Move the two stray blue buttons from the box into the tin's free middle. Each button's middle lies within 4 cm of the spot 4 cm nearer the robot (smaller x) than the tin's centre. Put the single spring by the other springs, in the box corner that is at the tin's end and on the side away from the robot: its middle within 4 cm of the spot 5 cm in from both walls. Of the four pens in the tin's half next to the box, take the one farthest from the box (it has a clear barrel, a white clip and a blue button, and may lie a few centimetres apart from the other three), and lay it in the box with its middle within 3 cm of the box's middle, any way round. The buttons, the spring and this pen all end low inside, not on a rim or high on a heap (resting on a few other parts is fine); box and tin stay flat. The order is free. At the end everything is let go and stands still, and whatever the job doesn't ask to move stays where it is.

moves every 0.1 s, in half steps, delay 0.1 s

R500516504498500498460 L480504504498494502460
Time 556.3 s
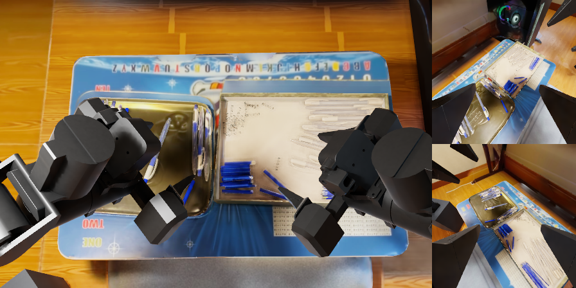C572 R527662294439564547561500579087 L485661297562562548561500421086

R498532506496502496460 L459506509496490504460
R497566512491504489463 L419516516489480509467
R493586516487504487484 L388520520485472511489
R493612519485506483505 L366522524483466515506
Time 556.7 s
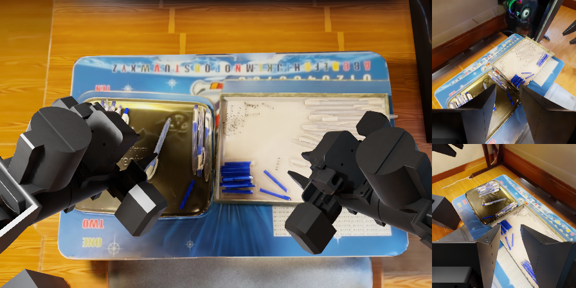C572 R527671296444569545562500578032 L473663300554567551569499428035

R494624524483508481500 L358526525481464517500
R494628526483508481500 L364524524483466515500
R494626526483508481500 L374522523483468513500
R494614522485508483500 L406514517487478509500
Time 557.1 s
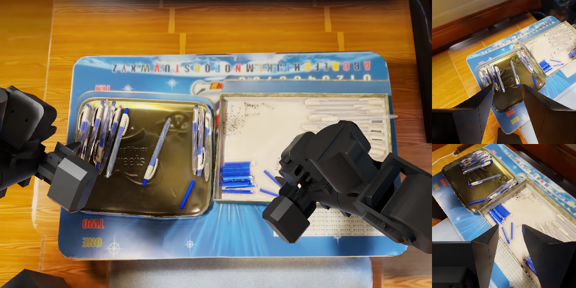C572 R526696300456581539566500575033 L445668305533579552585499447038

R493602519487506485500 L435508511491484507500
R495574516491504489500 L469504506498494504500
R497550510492502493500 L492500501
R500522504
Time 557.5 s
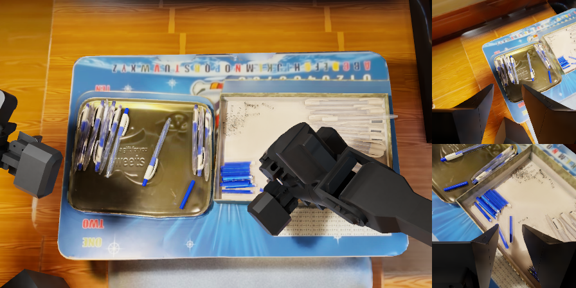C572 R525714304466588534569499572033 L434670307525583551589500455038

R498506502
hold
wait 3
R500510500500500500487
R500520502500502500487
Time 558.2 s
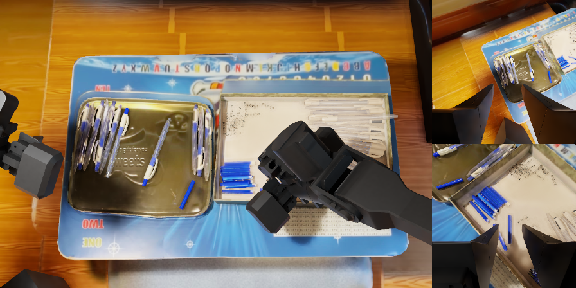C572 R526716304467588533570499572027 L434670307525582551589500455038

R500538500
R502546502
R502540502
R502532500
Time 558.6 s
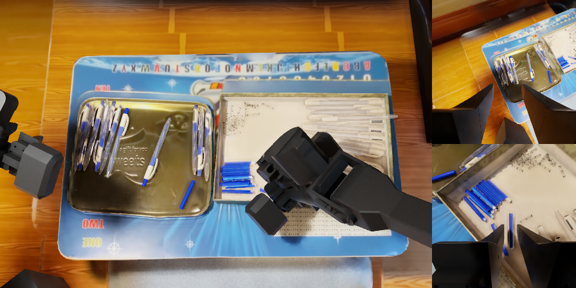C572 R526723305467588533570500571018 L434670307526582551589500455038

R500520500
R500512498
hold
hold
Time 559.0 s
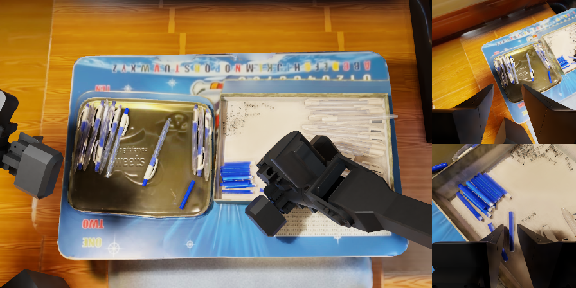C572 R526727305467588533570500571019 L434670307526582551589500455038

hold
hold
R500502500500500500481
R500504500500500500481
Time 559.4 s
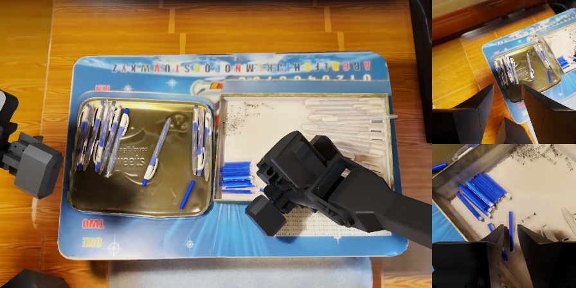C572 R526727305467588533570500571012 L434670307526582551589500455038

R500502500500500500495
hold
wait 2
R500486498
R500472498
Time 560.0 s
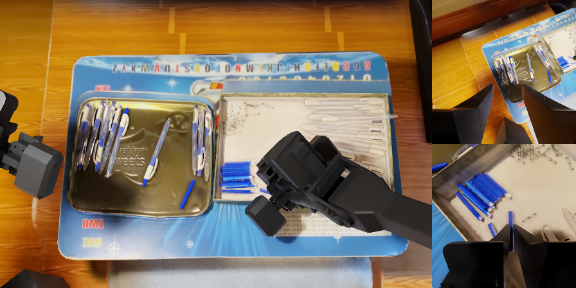C572 R526727305467588533570500571004 L434670307526582551589500455038

R498448500
R496432502
R474438500502496502497
R450452498502492502497
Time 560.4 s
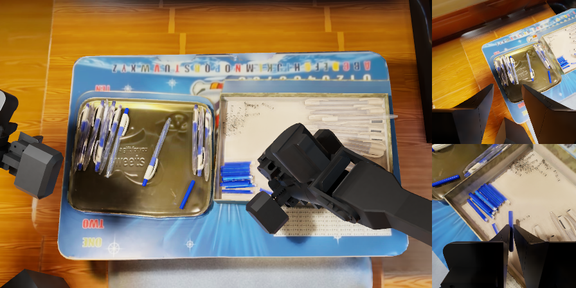C572 R525717304467589533570500572004 L434670307526582551589500455038

R416474498504488504497
R394488498504486504497
R372494496504484504497
R360490498504482504497
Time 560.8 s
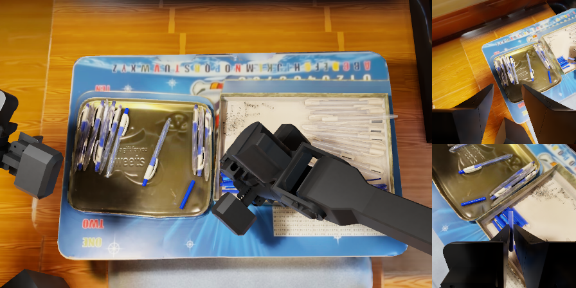C572 R507713304462587531563500578004 L434670307526582551589500455038

R354490497504482504497
R354490495504480504497
R364498496504482506497
R376506499504482504497
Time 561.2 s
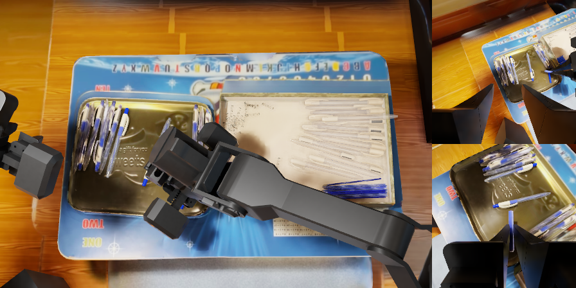C572 R479713303457586527553499585004 L434670307526582551589500455038

R402522499502486504497
R422532500502490502497
R456540501
R480536502
